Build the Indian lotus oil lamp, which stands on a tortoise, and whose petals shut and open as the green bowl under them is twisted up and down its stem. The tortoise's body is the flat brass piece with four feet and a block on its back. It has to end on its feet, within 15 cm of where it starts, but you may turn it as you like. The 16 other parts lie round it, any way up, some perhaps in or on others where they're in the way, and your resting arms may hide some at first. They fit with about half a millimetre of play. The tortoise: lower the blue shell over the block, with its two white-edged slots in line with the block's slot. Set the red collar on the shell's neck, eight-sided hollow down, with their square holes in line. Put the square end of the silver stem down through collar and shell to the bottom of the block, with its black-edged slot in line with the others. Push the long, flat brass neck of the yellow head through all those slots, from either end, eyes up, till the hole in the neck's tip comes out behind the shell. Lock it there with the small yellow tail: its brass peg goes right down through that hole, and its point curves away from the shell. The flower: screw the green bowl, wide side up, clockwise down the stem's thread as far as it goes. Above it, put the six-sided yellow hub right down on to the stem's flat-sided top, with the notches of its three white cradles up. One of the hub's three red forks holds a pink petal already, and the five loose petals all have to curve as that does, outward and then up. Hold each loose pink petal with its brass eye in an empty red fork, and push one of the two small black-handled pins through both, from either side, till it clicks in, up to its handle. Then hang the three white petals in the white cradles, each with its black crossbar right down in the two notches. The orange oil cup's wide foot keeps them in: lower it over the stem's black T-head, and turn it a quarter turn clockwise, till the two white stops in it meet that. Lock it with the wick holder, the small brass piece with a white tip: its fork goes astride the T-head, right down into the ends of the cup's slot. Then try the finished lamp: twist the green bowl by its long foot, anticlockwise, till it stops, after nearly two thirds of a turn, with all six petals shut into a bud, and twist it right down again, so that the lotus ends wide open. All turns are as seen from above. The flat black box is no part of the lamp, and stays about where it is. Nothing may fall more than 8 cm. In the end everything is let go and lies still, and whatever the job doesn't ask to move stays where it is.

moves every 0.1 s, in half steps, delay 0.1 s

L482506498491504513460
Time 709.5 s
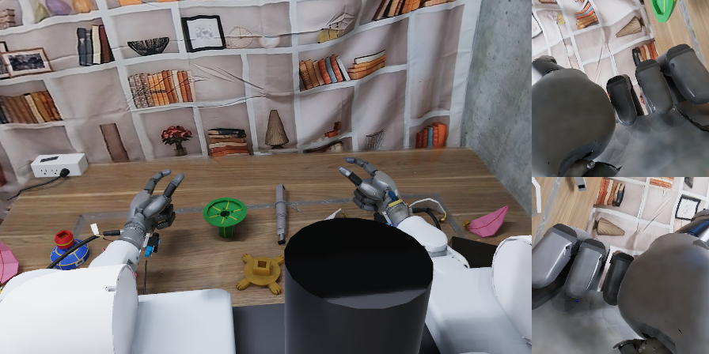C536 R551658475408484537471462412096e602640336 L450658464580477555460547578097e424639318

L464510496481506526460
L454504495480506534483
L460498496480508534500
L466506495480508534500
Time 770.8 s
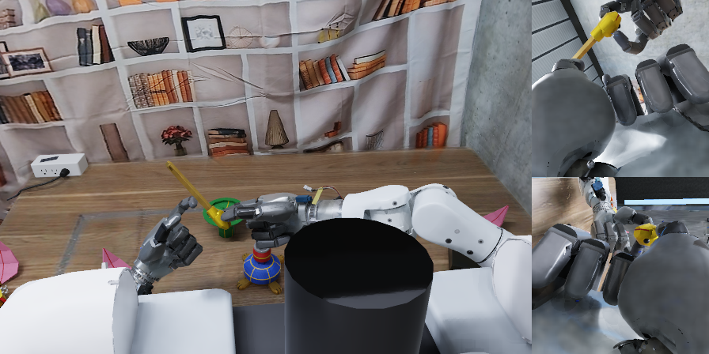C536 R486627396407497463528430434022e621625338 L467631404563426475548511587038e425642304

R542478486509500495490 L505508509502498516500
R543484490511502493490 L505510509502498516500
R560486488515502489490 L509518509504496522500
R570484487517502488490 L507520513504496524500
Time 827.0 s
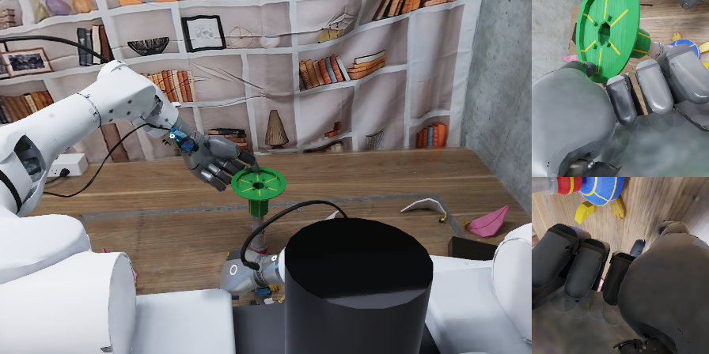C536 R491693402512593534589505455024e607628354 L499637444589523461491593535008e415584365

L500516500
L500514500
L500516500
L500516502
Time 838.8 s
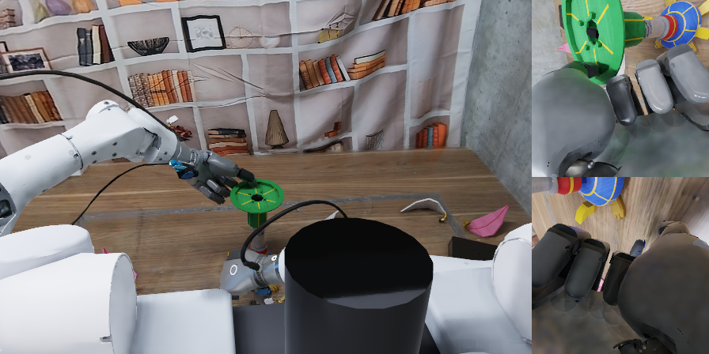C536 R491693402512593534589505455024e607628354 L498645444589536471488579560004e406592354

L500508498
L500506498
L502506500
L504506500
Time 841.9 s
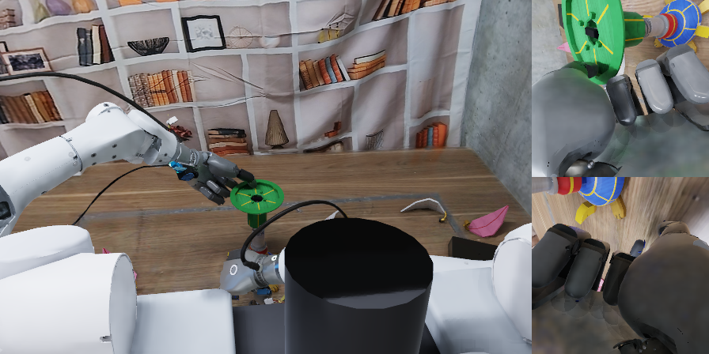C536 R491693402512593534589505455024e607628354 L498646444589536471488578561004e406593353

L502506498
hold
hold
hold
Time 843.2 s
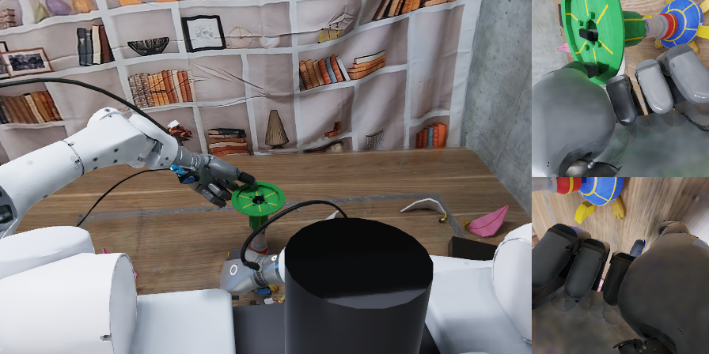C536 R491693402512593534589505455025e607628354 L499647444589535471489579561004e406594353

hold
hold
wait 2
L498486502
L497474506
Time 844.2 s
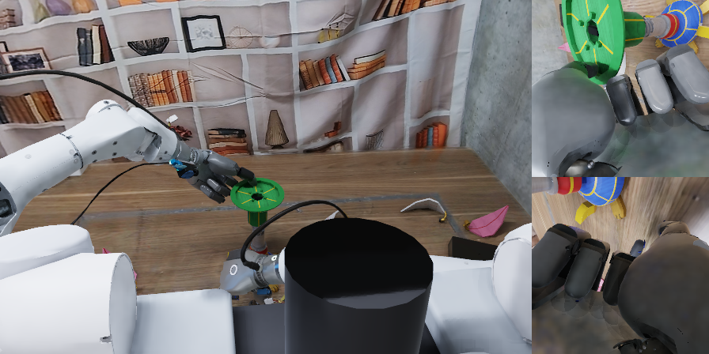C536 R491693402512593534589505455025e607628354 L498644444589535471488579560004e406592354

L502510496
L500510496
L500510498
L498510500
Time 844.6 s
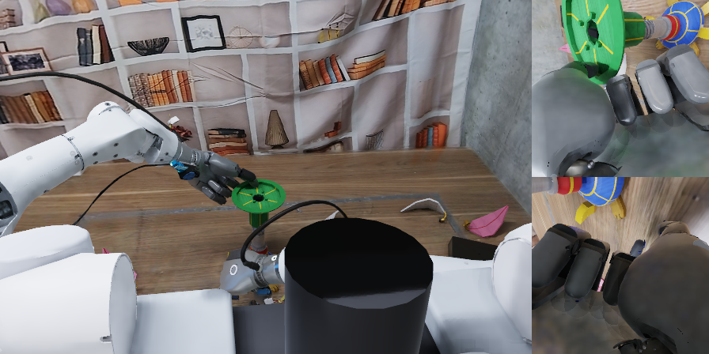C536 R491693402512593534589505455025e607628354 L499645444589535470489579560004e406593354

L498508500
hold
hold
hold
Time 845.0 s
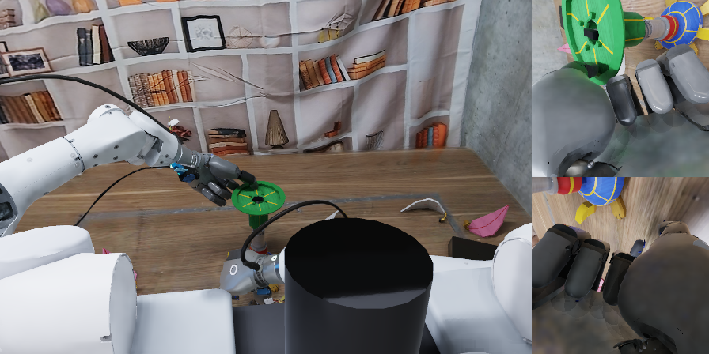C536 R491693402512593534589505455025e607628354 L499646444589535470489579560004e406593354

L500502500
L498504500
L498506500
L500508500
L500512500
L500516500
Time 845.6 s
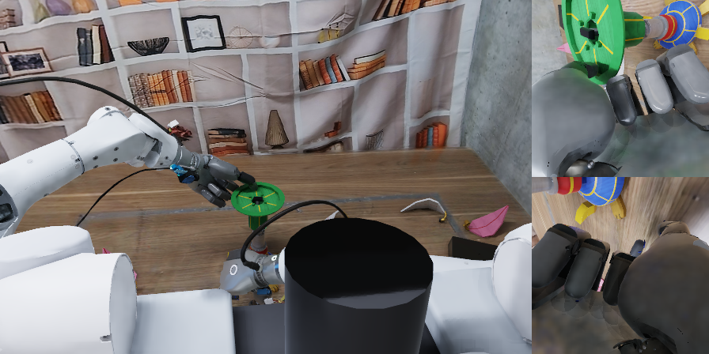C536 R491693402512593534589505455025e607628354 L499647444589535471489579560004e406593354

L500516498
L500500500500500500499
hold
hold
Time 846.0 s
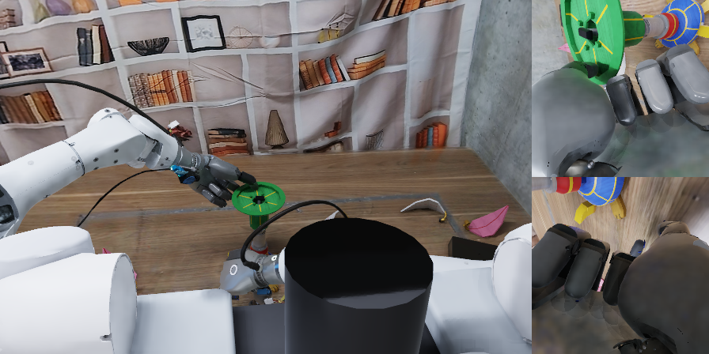C536 R491693402512593534589505455025e607628354 L499647444589534471490579561004e407594354

hold
L498490502
L497476506
L504476502500500504499
L512480499501500506499
L512490497
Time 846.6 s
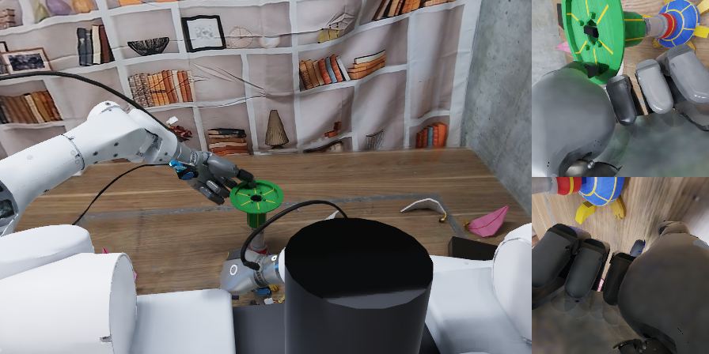C536 R491693402512593534589505455025e607628354 L498646445588537471487579560004e407592354

L506500499
L502504500
L502506500
L502508500
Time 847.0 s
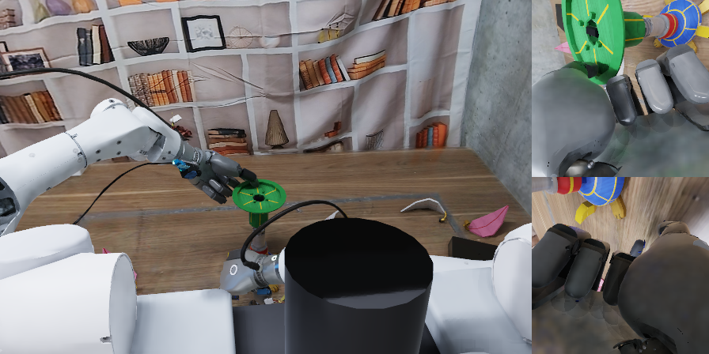C536 R491693402512593534589505455025e607628354 L499646444588537471487579560004e407592355

L502506498
hold
hold
hold
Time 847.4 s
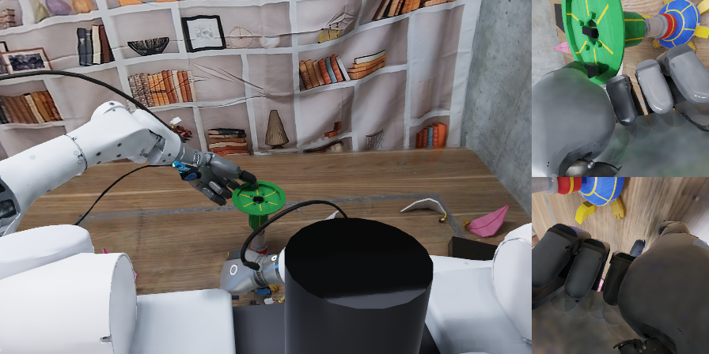C536 R491693402512593534589505455025e607628354 L499647444588537471486579560004e407593355

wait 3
L498502500498500498499
L496502498
L498508498
L502512498
L502516498
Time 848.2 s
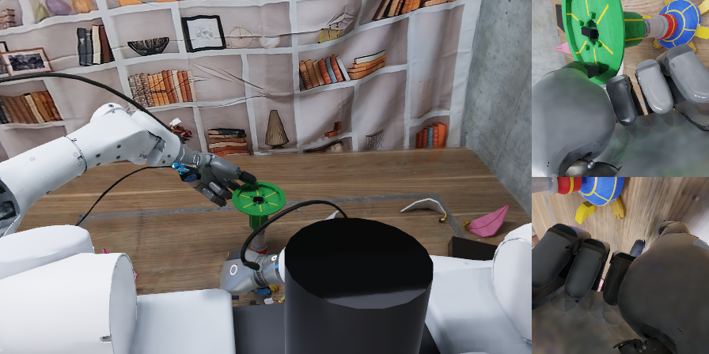C536 R491693402512593534589505455025e607628354 L499647444588536471488579560004e407593355

L500500500
L500500500500500500499
hold
hold
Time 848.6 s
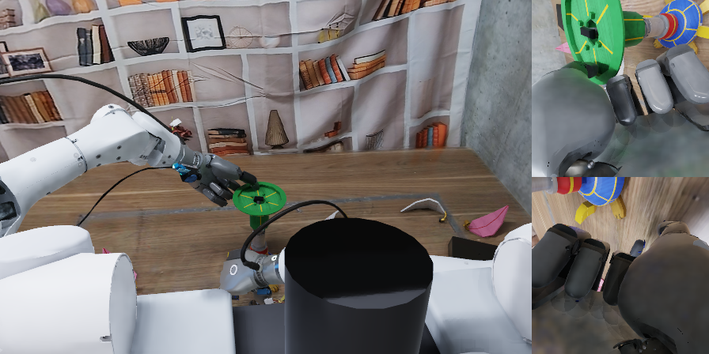C536 R491693402512593534589505455025e607628354 L499647444589536471488579560004e407593355

hold
hold
L498488502
L496474504
L496476504
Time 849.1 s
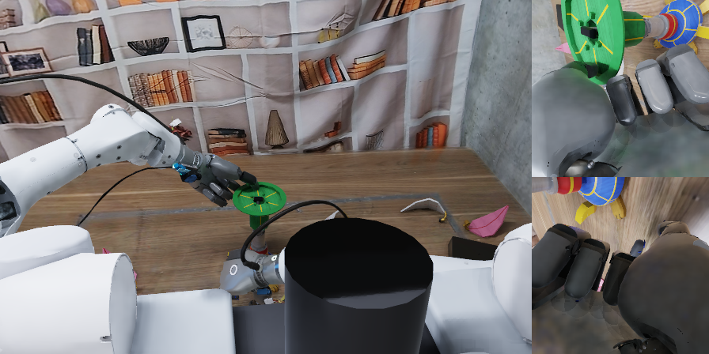C536 R491693402512593534589505455025e607628354 L499647444588536471488579560004e407593355

L498480502
L498496500
L500504498
L502510498
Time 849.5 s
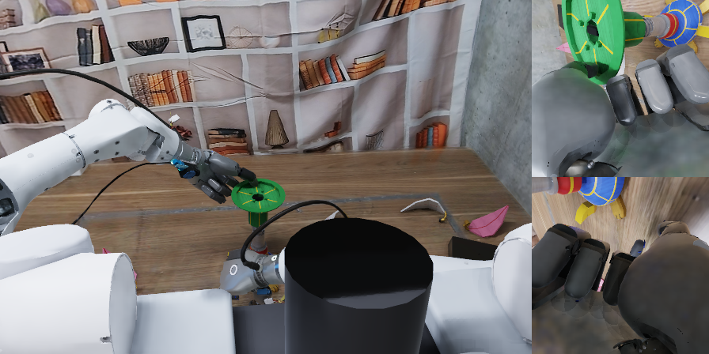C536 R491693402512593534589505455025e607628354 L499645444588536471488579560004e407592355

L500510498
L500504498
hold
hold
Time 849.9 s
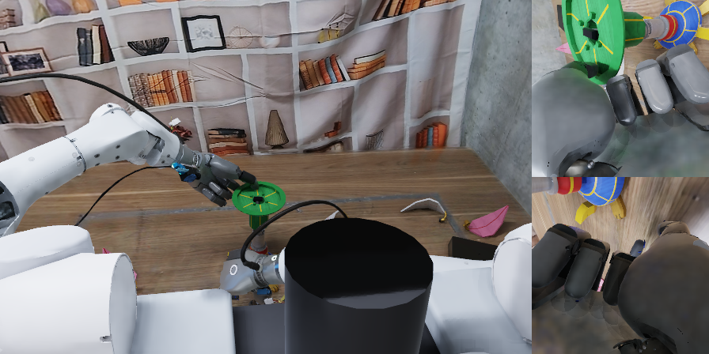C536 R491693402512593534589505455025e607628354 L499647444589536471488579560004e407593354

hold
L498500502
L496500502
L496502502
L494504501
L498504500
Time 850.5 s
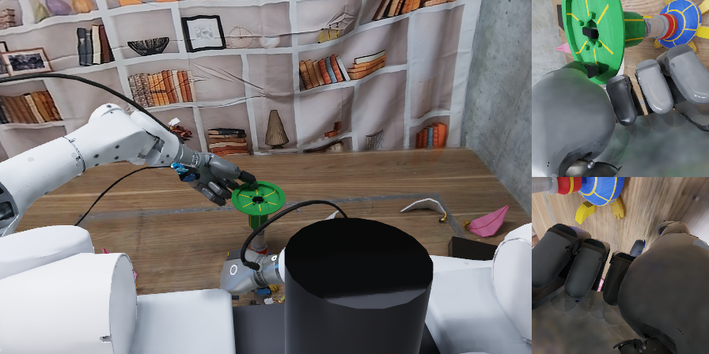C536 R491693402512593534589505455025e607628354 L499647444588536471488579561004e407593354

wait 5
L502502500
hold
L502504500
L502504498
L502506498
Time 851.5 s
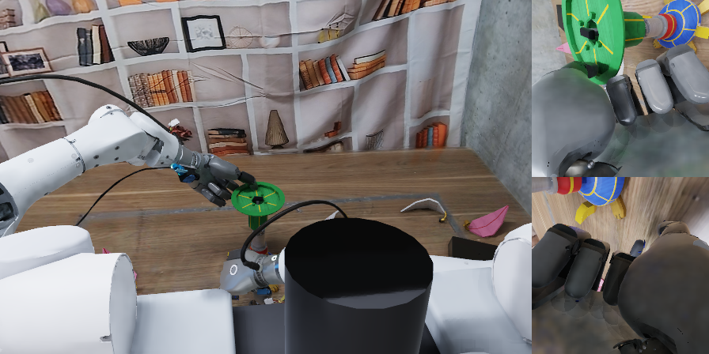C536 R491693402512593534589505455025e607628354 L499647444589536471488579561004e407593354

L502506498
L500500500
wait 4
L502502500
L502504498
L502504498
L500506500
L500506500
L500504498
L500504498
L500504498
L500504500
L500504500
L500504498
hold
L500498500
L500492502
L500490502
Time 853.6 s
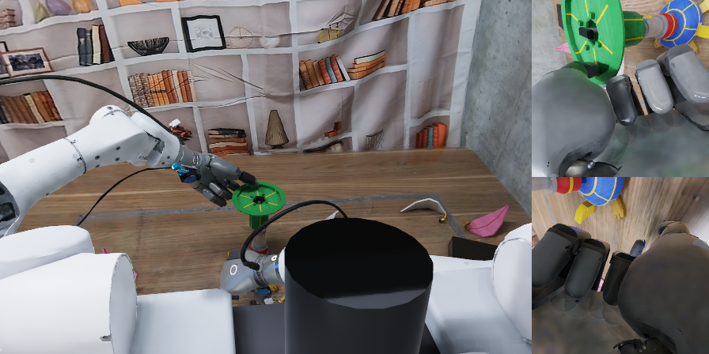C536 R491693402512593534589505455025e607628354 L499647444589536471488579561004e407593354

L502494500
L502498498
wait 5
L500496500
L498494500
L500494502
L502494502
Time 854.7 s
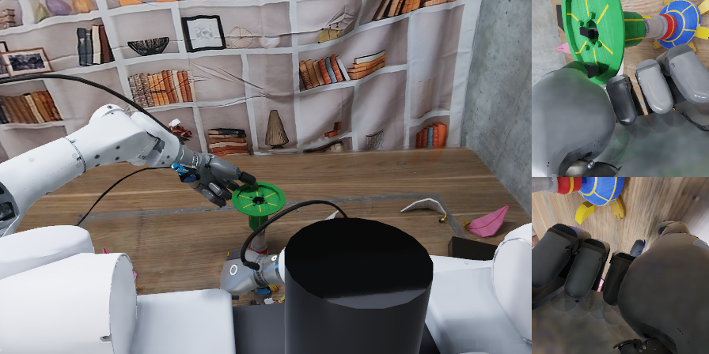C536 R491693402512593534589505455025e607627354 L499647444588536471488579560004e407593354

L502494500
L504498498
L504500498
L504498500
L502496502
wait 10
L498502500
L496502500
L496502500
L498500500
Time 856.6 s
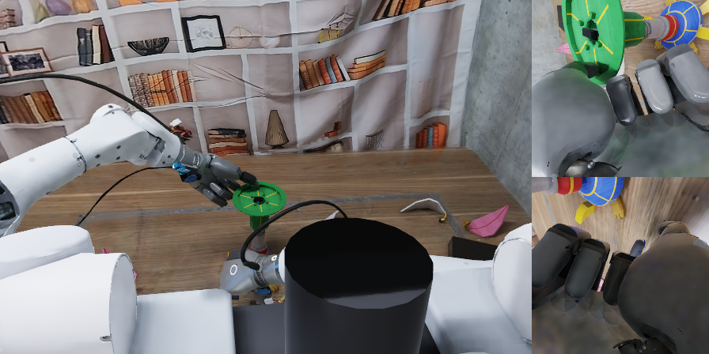C536 R491693402512593534589505455025e607627354 L499647444588536470488579560004e407593354

hold
hold
hold
hold
hold
hold
L498502500
L498502502
hold
hold
hold
hold
hold
L500500498
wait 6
L500498498
L500500498
L500502498
hold
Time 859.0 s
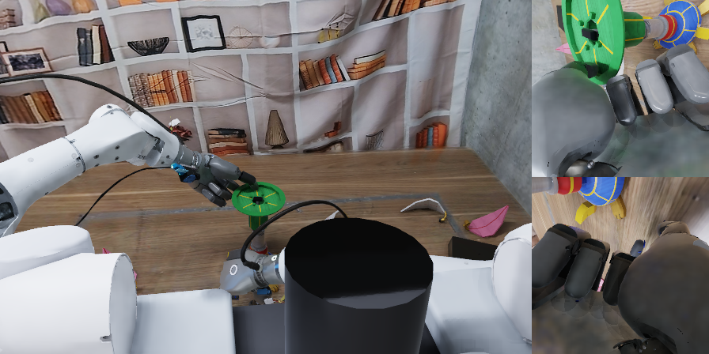C536 R491693402512593534589505455025e607627354 L499647444588536470488579561004e406593354

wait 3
L500504500
L498506500
L500508500
L500508500
L498506500
L498504500
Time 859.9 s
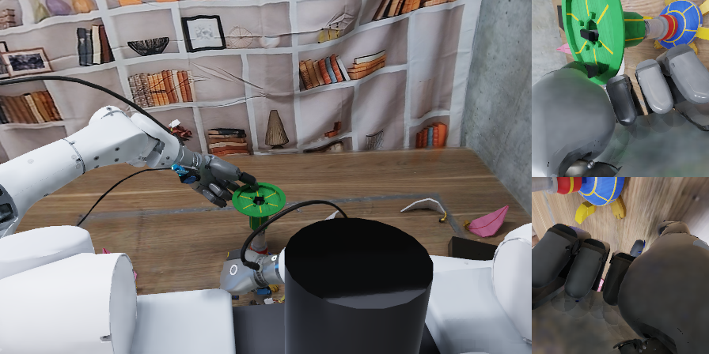C536 R491693402512593534589505455025e607627354 L499647444589536471488579561004e406593354

L498504500
L500500500
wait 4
L500498500
L500498502
L500496502
L500496504
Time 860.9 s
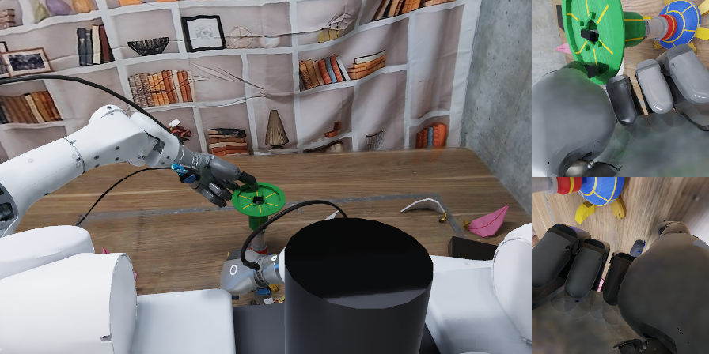C536 R491693402512593534589505455025e607627354 L499647444589536471488579560004e407593354

L500498504
L500498504
L500498502
L498500502
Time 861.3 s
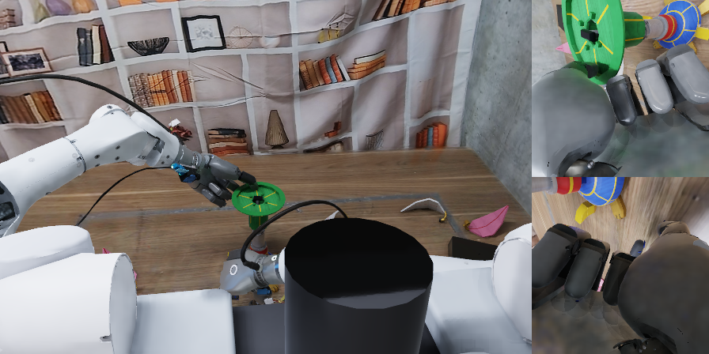C536 R491693402512593534589505455025e607627354 L499647444589536471488579560004e407593354

hold
hold
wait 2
L502502500500508500499
L504502500500514500499
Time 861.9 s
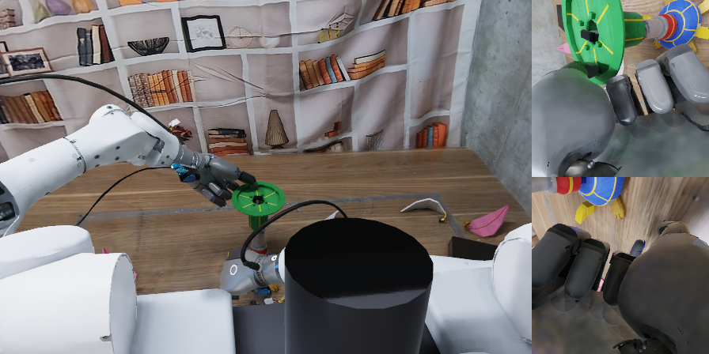C536 R491693402512593534589505455025e607627354 L499647444588536469489579561004e407593355

L506502503500514500499
L508502501500514500499
L508502501500516500499
L508500501500516500499
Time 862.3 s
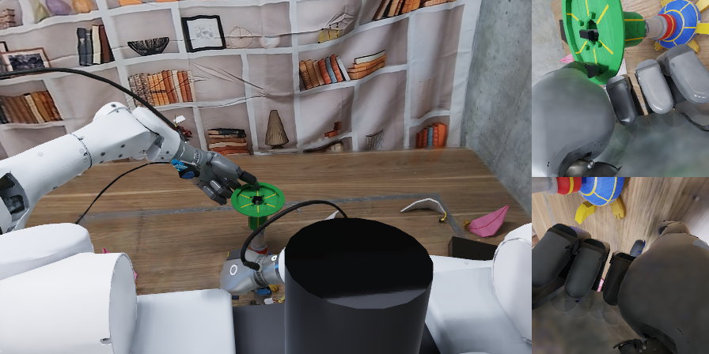C536 R491693402512593534589505455025e607627354 L500648444584536460495579561004e410592358

L508496503500516498499
L508496503500516498499
L508498503500514500499
L508498503502514500499
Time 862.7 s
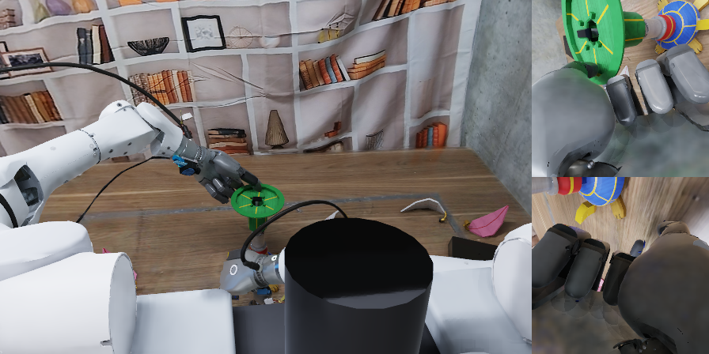C536 R491693402512593534589505455025e607627354 L501648444579536450503579561004e414592362

L508496501502516500499
L508496501500516500499
L508496501500516498499
L508498501500516498499
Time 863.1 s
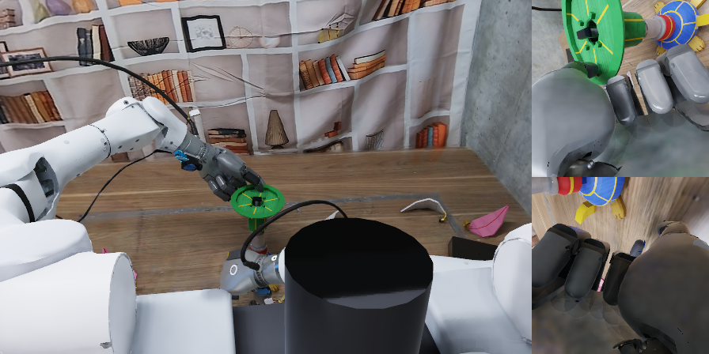C536 R491693402512593534589505455025e607627354 L502648443573536442510579561004e419591366

L508498501500516500499
L510498501500516500499
L508498501500514500499
L508498501500514500499
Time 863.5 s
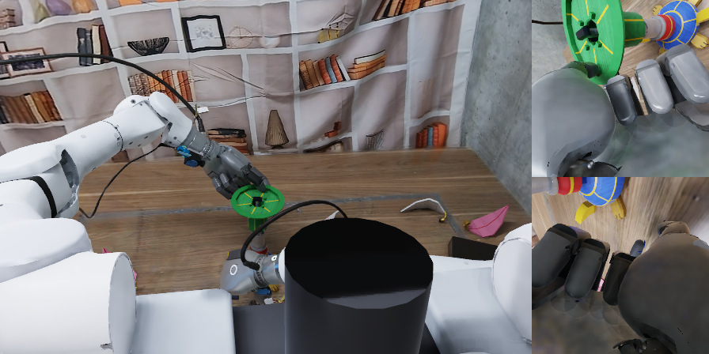C536 R491693402512593534589505455025e607627354 L504649443565536433517579559004e426590370

L506496503502508498499
L504496502
L500496502
L502496500
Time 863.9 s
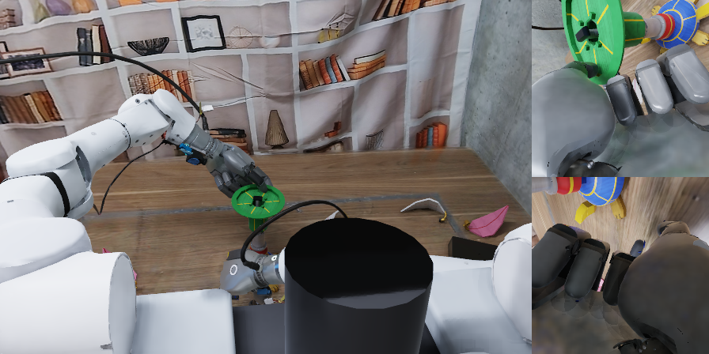C536 R491693402512593534589505455025e607627354 L504649443562536431520579559004e430590372

L502496500
L502496500
L502496500
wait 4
L498502500498498500499
L496506502
L496508502498496500499
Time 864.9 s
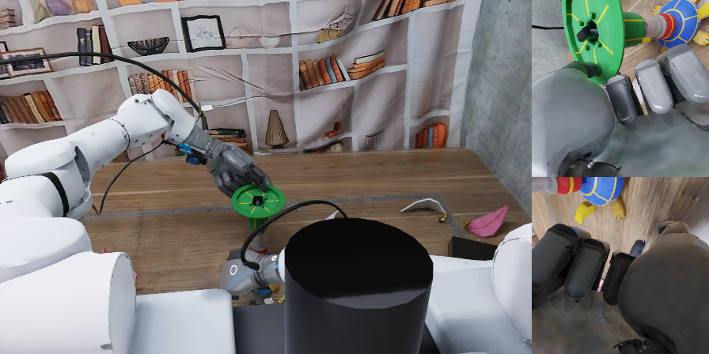C536 R491693402512593534589505455025e607627354 L504649443563536431520579559004e429590372

L496508500498494500499
L496508500498492500499
L496510500498492500499
L496510502498488500499
